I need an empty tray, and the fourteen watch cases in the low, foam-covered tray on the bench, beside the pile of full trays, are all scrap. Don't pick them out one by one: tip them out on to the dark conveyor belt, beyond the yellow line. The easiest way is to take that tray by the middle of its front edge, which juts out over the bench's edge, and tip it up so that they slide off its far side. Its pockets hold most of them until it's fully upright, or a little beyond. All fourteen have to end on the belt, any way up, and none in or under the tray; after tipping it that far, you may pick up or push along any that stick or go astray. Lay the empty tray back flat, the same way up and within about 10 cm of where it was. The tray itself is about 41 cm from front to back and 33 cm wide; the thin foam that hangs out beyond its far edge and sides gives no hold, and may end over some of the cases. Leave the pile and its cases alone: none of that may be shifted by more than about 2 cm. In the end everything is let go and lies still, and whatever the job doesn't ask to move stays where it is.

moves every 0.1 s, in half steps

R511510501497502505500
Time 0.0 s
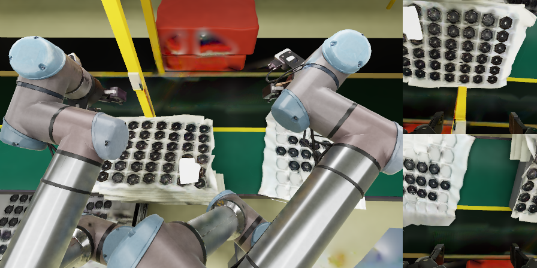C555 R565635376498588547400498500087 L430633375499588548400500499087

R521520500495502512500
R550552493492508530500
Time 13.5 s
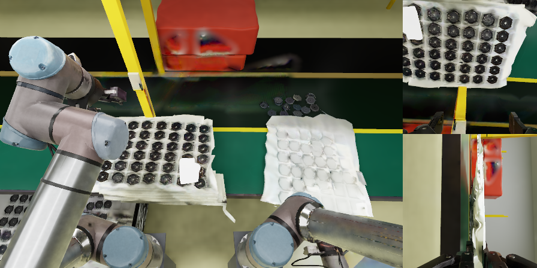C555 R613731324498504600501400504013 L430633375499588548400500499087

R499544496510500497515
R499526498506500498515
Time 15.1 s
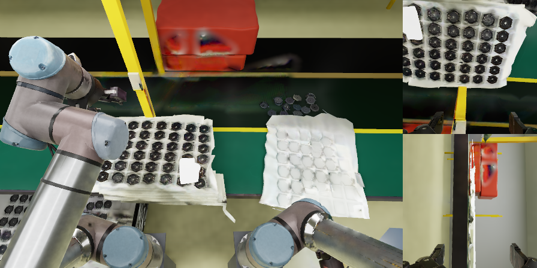C555 R613734306498500600500400500087 L430633375499588548400500499087

R498486461
R500492479
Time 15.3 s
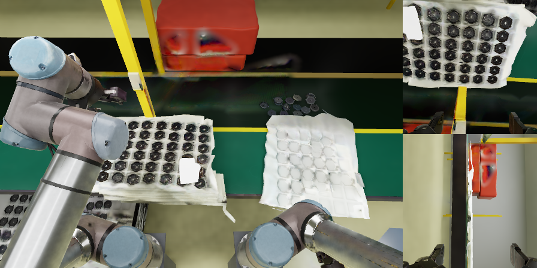C555 R613734303498500600500400500087 L430633375499588548400500499087

R499494490
R501496496
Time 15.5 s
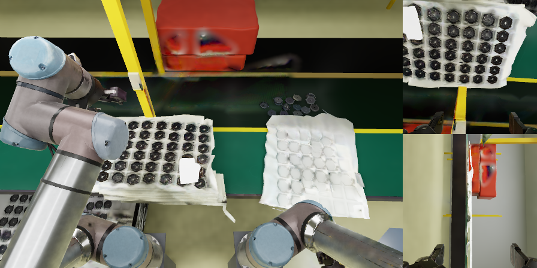C555 R613733303498500600500400500087 L430633375499588548400500499087

R499496498
hold
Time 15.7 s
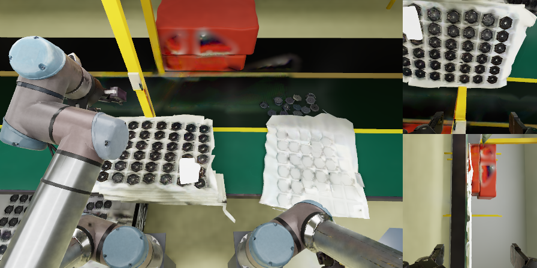C555 R613733302498500600500400500087 L430633375499588548400500499087

hold
hold
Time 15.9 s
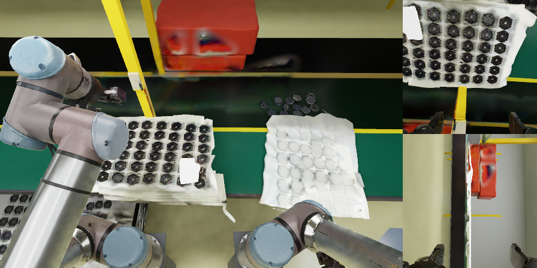C555 R613733302498500600500400500087 L430633375499588548400500499087

hold
hold
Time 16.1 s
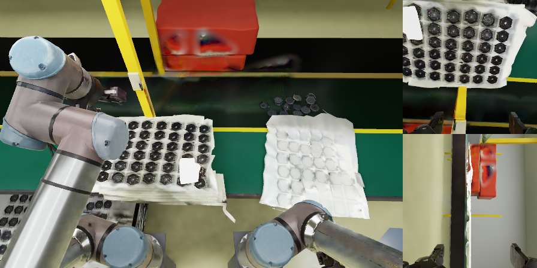C555 R613733302498500600500400500087 L430633375499588548400500499087

hold
hold
